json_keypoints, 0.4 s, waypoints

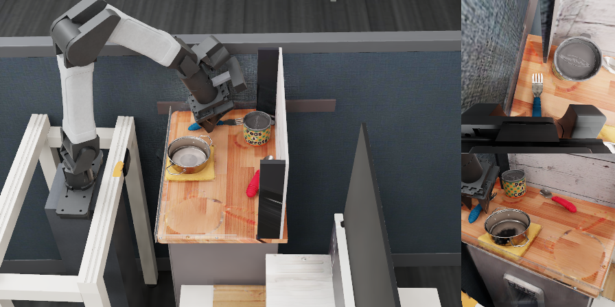R 277 201 16, 38 19 -91, 25 -96 -10, 45. Camera 391 -950 1093, -3 70 -72, 100 4 -1
{"arm": {"points": [232.0, 178.0, 124.8, 268.9, 232.5, 19.3, 285.4, 169.8, 12.8]}}

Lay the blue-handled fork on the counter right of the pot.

{"arm": {"points": [230.4, 177.4, 130.6, 269.2, 226.9, 24.8, 283.1, 174.4, 19.5]}}
